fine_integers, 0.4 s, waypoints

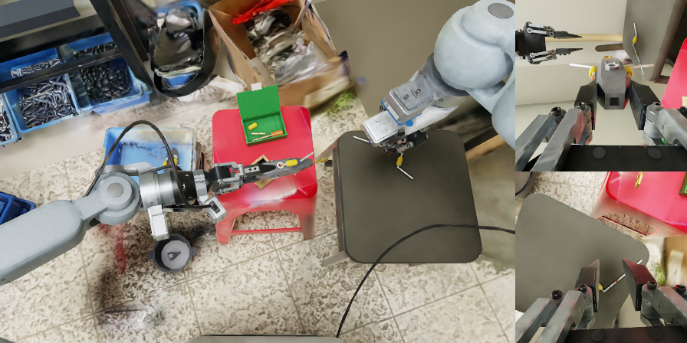R 423 -221 607, -3 12 -99, 88 48 3, 25. L 388 -10 569, 22 -96 -14, -3 14 -99, 29. Camera 154 3 1285, 31 1 -95, 0 -100 -1
42295,-22090,60670,-15513,-26291,-1315,2541,38850,-1016,56867,-2542,22547,-19488,2898

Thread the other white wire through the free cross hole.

43340,-26368,56061,-12069,-28709,-659,2628,39008,-891,56652,-2507,21755,-20338,0
